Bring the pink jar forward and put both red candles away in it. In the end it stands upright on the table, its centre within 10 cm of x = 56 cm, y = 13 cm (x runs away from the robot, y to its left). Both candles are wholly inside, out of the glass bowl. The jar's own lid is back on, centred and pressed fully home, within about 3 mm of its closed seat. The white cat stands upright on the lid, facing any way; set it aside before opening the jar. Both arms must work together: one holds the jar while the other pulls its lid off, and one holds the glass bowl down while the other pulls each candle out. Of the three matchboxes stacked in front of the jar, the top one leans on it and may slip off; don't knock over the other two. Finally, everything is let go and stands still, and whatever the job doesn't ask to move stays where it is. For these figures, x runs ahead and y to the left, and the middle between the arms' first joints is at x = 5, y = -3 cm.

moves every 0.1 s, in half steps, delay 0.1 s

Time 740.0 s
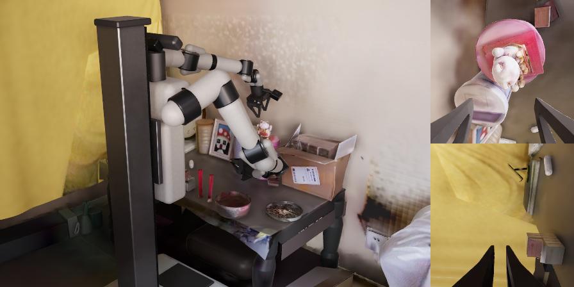C520 R516689727428494569496600504011e534639629 L550650765520596518451525416061e473578700

L507534489491464495500e513524507
L508534494491464495500
L505538503495476497500
L499550508497484500500
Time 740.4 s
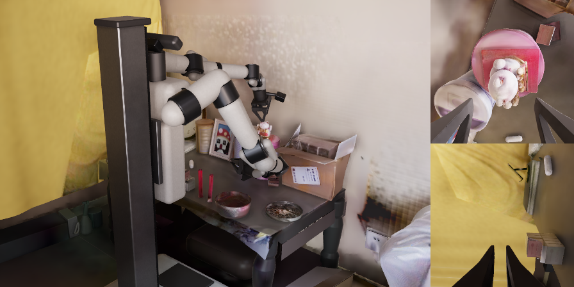C520 R516689727428494569496600504011e534639629 L553654763520596518474523406061e477584700

L498558507496492501500
L503556500
L509542492
L508520491497502500460
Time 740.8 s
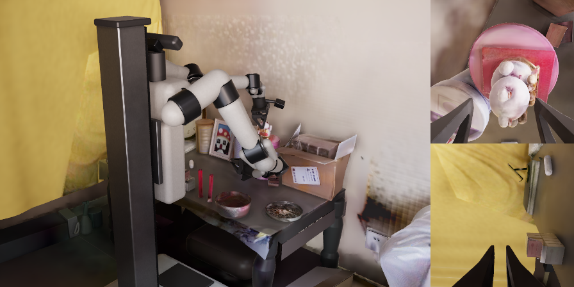C520 R516689727428494569496600504011e534639629 L552664767519596518480522405061e476595704

L507506489497502500460
L503498495500500500460
L503496497500500500464
L503496500500500500464
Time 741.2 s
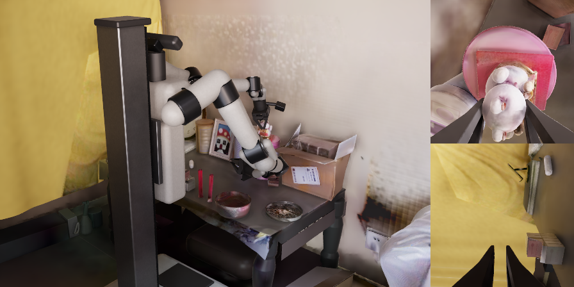C520 R516689727428494569496600504011e534639629 L553666766519597517479521404037e477598704

L503496497500500500464
hold
hold
L498500504
